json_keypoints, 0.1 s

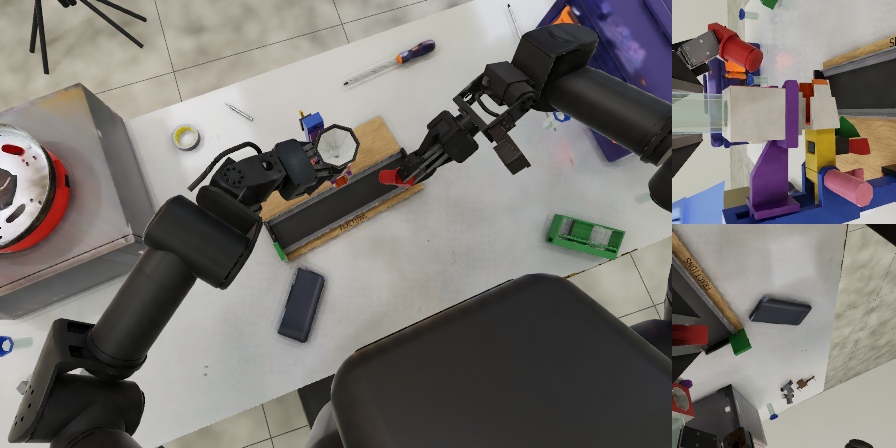R 316 -157 221, -24 83 -50, 38 55 74, 14. L 384 -40 261, 14 -86 -49, 99 14 5, 29. Camera 158 49 893, 18 -7 -98, -36 -93 0
{"right": {"points": [345.3, -256.9, 280.3, 309.4, -166.5, 208.0, 322.5, -147.6, 233.2]}, "left": {"points": [366.8, 63.9, 319.6, 408.2, -36.2, 262.5, 359.9, -42.8, 260.0]}}

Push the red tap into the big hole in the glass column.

{"right": {"points": [339.7, -227.3, 304.8, 314.9, -143.6, 221.8, 317.8, -130.2, 237.0]}, "left": {"points": [366.8, 63.6, 319.9, 394.0, -38.4, 262.0, 374.2, -41.1, 261.0]}}
